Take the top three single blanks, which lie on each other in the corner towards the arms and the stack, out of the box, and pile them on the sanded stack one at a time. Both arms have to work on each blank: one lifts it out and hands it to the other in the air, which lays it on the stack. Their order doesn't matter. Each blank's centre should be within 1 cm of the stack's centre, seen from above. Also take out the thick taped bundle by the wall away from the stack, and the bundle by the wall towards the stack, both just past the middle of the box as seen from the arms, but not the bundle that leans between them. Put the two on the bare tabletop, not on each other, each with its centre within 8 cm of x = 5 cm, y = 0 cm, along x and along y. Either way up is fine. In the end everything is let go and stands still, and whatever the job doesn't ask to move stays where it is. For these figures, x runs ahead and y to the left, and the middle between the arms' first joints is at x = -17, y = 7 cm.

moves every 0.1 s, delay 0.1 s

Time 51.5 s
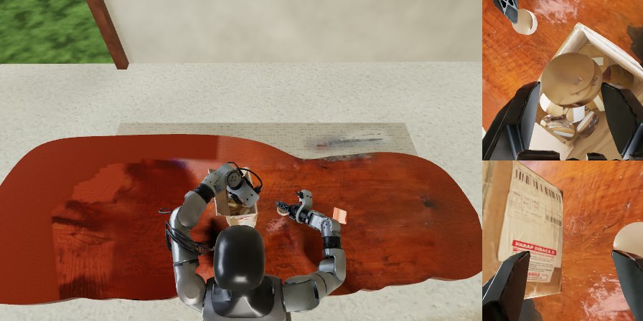C556 R530757371439548563564576504062e563727301 L496728361537593496429526435049e455685328

R498487495504500520500 L516487500498496486500
R497485494505499524500 L517490499496496484500
R497485494505499525500 L518491499496496484500
R497485494504499525500 L517494500496496484500
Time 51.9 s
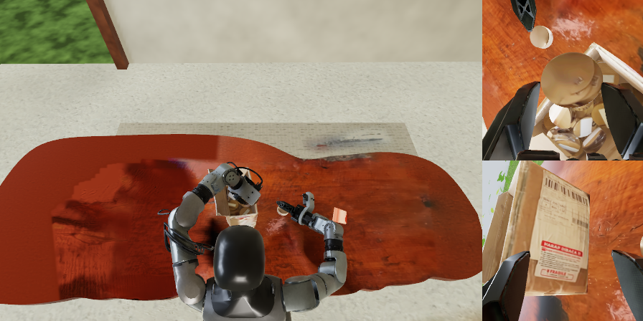C556 R528751369428528564543590509062e563728299 L501727361550586495436533431049e453687328

R498485493504499524500 L517496500495496484500
R498486493504499524500 L517500500494496484500
R498485493505499525500 L518500501495497483500
R498487493504499524500 L518501501495497484500
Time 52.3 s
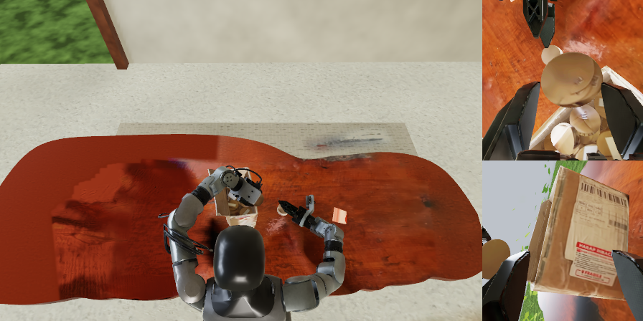C556 R527746367423503563516598514062e561729300 L505729360564576490445537425049e452691329

R498487494504499523500 L517500501495497484500
R499491495503500516500 L513497502497497488500
R499491495502500516500 L512495503498497489500
R499489495503499517500 L513495502498497488500
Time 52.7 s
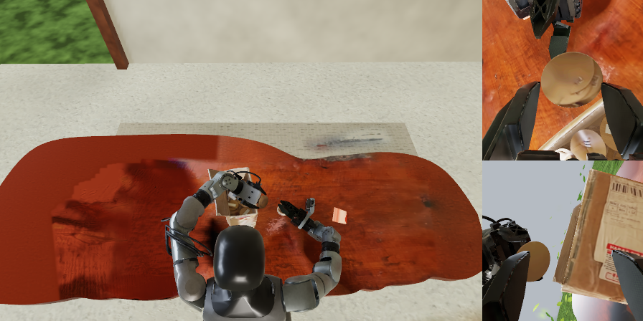C556 R527741366423484562494598518062e559730301 L509732360574566488452540422049e452696330

R500492495502499516500 L512496502497497489500
R500492495502499515500 L512494502498497489500
R499493494502499515500 L512492502498497489500
R498493495502499515500 L512492501498497489500
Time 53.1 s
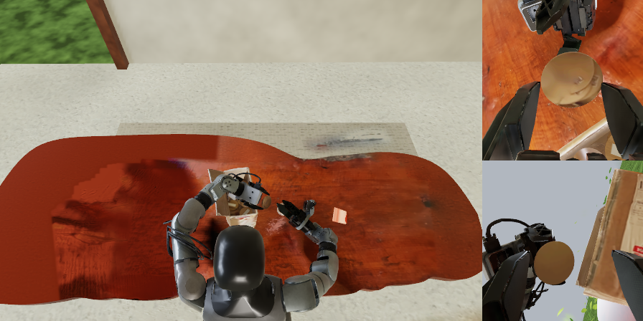C556 R527738365427470561478595521062e558731302 L512733359580558488458541419049e453699330

R499495496501499511500 L509492502499497491500
R499495496501499509500 L508492502500497492500
R499495496501499509500 L509492501500498493500
R498495497501499510500 L509492501499498493500
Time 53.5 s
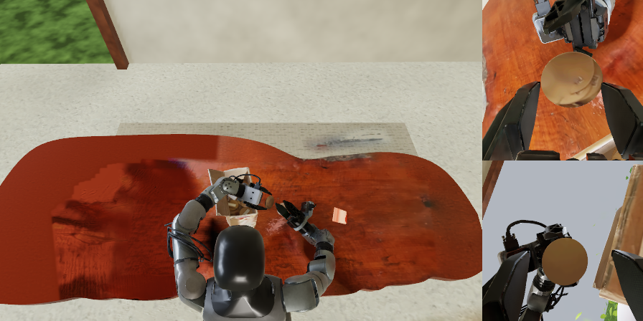C556 R526735363431459559465591522062e556732303 L515733359585551489464543417049e453702330

R498495497501499509500 L508493502499498493500
R498496497501499508500 L507493503499498494500
R499497498500500506500 L505493503500498495500
R499498498500500504500 L505493503501498496500
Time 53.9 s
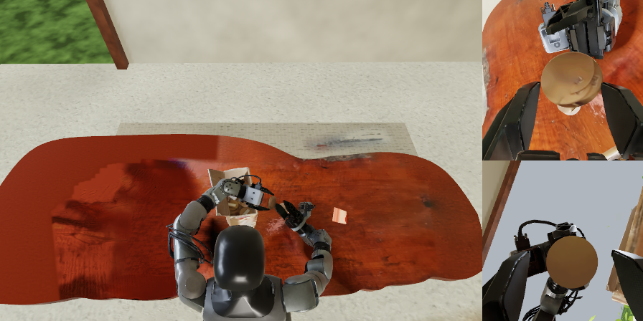C556 R525733363434452558458587523062e554733303 L517733359588547489466543416049e453703330

R498497499500500503500 L505494502501499497500
R497497498500500503500 L505495502
R497498498499500503500 L505496502
R498498498499500503500 L504496502500498497500
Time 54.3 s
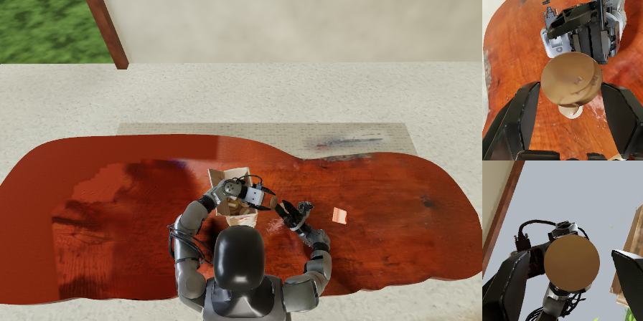C556 R524733363435451558456587524062e554733303 L518733359588546489467543416049e454703330

R498497498500499503500 L505496502500498497500
R497497498500499503500 L505496501500499497500
R497497498500500503500 L505496502
R496497498500500504500 L505496502
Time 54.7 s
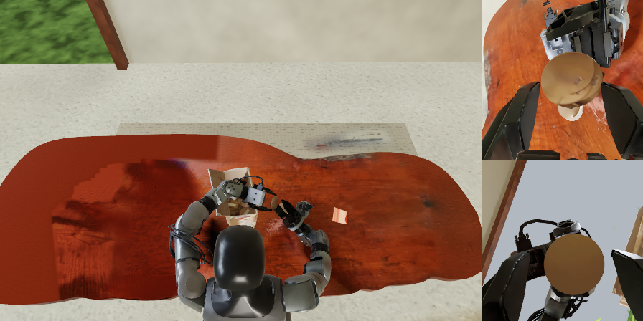C556 R523732363435450558455586524062e554734302 L519734359589545489468543416049e455704330

R498497498500500503500 L505495503
R499499498 L503495502
R500500498 L502494503
R500500498 L501494502
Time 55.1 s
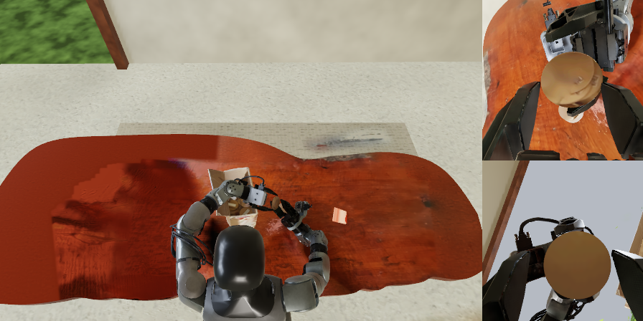C556 R523731363436449558454585524062e553735301 L520734359589545489468543416049e455704330

R500500498 L502494502
R500500498 L502494502
L502495502
L501497501
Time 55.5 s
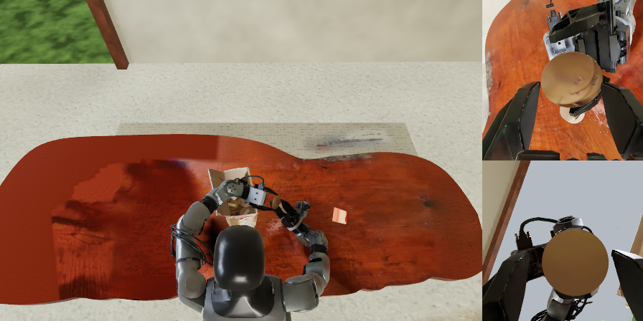C556 R523731363437449558453585524062e553735301 L520733359589544489469544416049e455704330

L501498501
hold
hold
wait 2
R500500500500500500481
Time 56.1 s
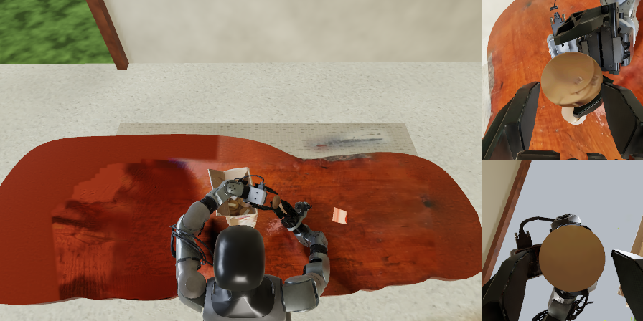C556 R523731363437449558453585524062e553735301 L521733359590543490469544416049e455704330

R500500500500500500481
R500500500500500500489
R500500500500500500494
R500500500500500500494
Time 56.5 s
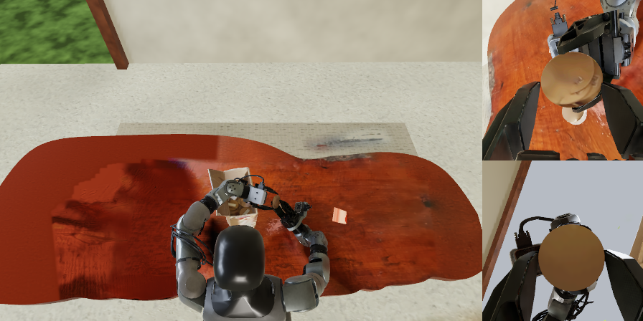C556 R523731363437449558453585524049e553735301 L521732359590543490469544416049e455704330

R500500500500500500494
R500500500500500500504
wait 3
L500500500500500500514
L500500500500500500512
L500500500500500500506
hold
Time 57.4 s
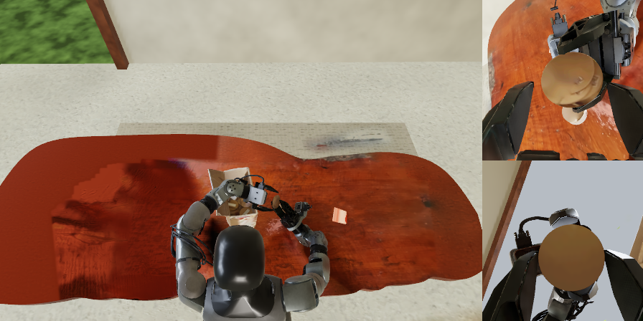C556 R523731363437449558453585524049e553735301 L521732359590543490469544416059e455704330

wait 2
R504504500499500497500 L494498501500499500500
R508507500499500494500 L489495502499498500500
R507508500498500494500 L491496501
R505509501497501489500 L492499501497496501500
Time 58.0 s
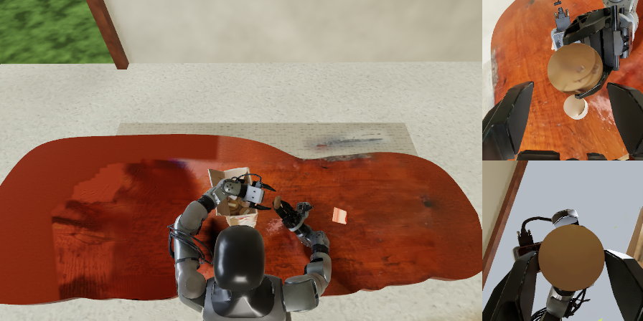C556 R524733362435452559456587523049e555734301 L518731360590543492471544415059e453703330

R505509502496501484500 L490501503495493503500
R506510502496502479500 L488503505493489504500
R505509503496502478500 L489506505492488505500
R505508503496502477500 L489507505491487505500
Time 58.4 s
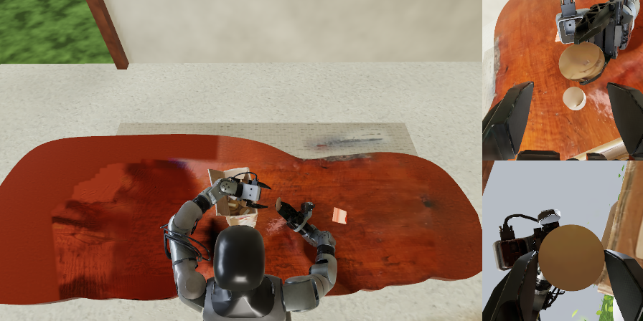C556 R525737363427468561474595519049e558733299 L515730362589545498478539410059e449701329

R506507503497502477500 L488506505491487505500
R506507503497503477500 L487506506491487505500
R506508503496503477500 L487506506492487506500
R507507504497503477500 L487505506492487506500
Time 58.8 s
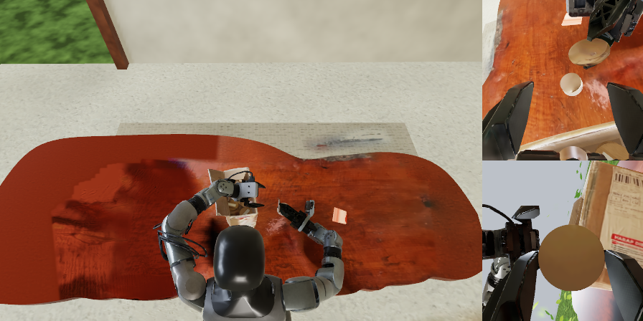C556 R526742363422497563507599513049e562731296 L511731364586551509493527404059e445697328

R507507504497502477500 L486505506492487506500
R507508503496502477500 L486505506492486507500
R508508503496503478500 L486504506492486507500
R508507503496503478500 L485504506492486507500
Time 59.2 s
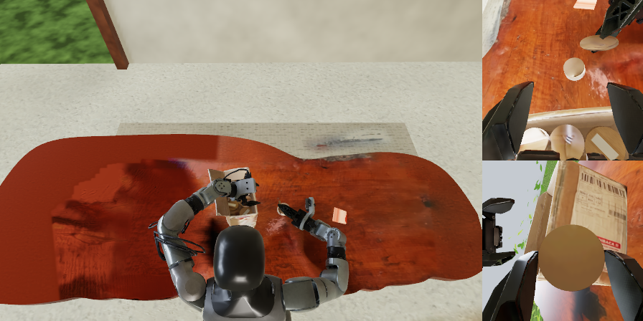C556 R527747364426521563535593509049e564729294 L507730366580558518508519402059e444693327

R509507503496503477500 L484504507493486507500
R509507503496503477500e500499502 L484505507493486507500
R509507503497503477500e498501504 L484506507493486507500e498499499
R509507504497503476500 L484507507493486507500e498501500
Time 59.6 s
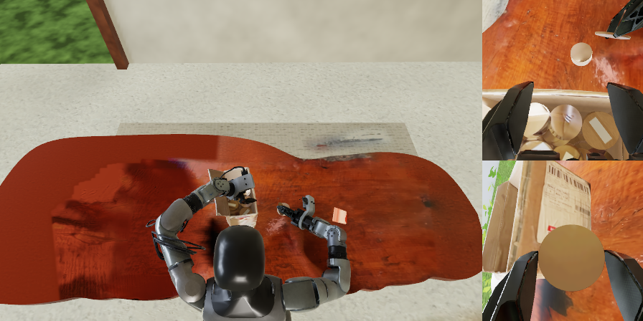C556 R529751364436544563559581504049e565728294 L503731368571566525523512403059e443690326

R511507504496503475500 L484505507493486506500
R509507504496502476500 L484506507493486506500
R508507502496502478500 L485506508493486504500
R507505502498502485500 L491503506496491503500
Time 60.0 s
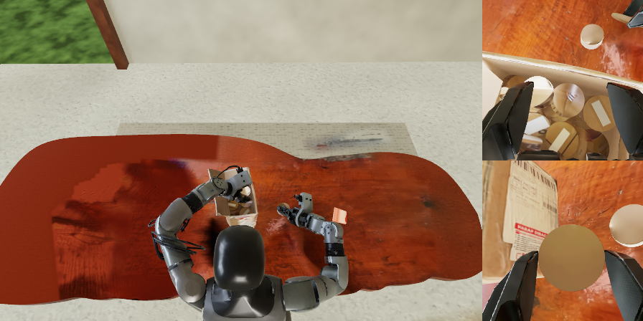C556 R531755365453563561580560500049e564728297 L498733370562573530538505408059e443690326

R506504502498502486500 L491504505496491503500
R506504503498502485500 L490504505496491503500
R505503503498501486500 L490505505496491502500
R505504502498501487500e492503509 L491504506496492502500
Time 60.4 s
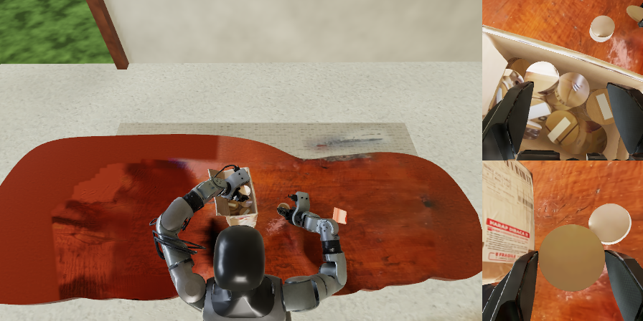C556 R533758365466572560589545497049e563728299 L496734372557576532547502412059e444690326

R506504502498502487500e492504509 L491504505496492502500
R508503503498502486500 L491504505496492503500
R510501504499503487500 L491504505497493502500
R506502502498502490500 L492503505498494502500
